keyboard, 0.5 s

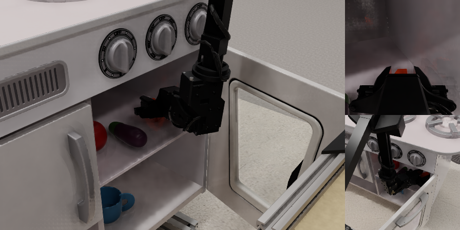R -28 339 645, -44 23 87, 90 3 44, 35. Camera 510, 0 49 87, 100 0 0

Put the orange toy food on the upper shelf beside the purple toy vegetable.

> a31 r9 s23 k7 j6
